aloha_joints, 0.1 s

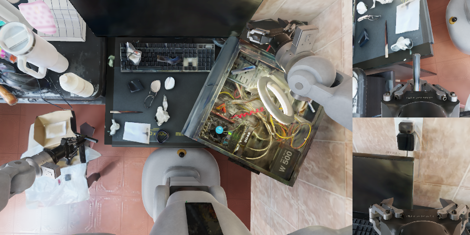R joints -121 -45 67 106 128 -3 29, 657 -221 312, 80 12 -59, 16 -99 1, 102. L joints 87 24 28 -106 -3 -22 -16, 249 452 42, 39 -37 -84, -89 10 -45, 14. Camera 295 74 971, 5 -2 -100, 2 -100 2
[1.517, 0.413, 0.487, -1.848, -0.057, -0.389, -0.279, 0.14, -2.109, -0.789, 1.174, 1.845, 2.231, -0.053, 0.511, 1.00]

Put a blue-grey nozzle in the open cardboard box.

[1.533, 0.351, 0.566, -1.743, -0.035, -0.447, -0.384, 0.00, -2.109, -0.789, 1.174, 1.845, 2.231, -0.053, 0.511, 1.00]
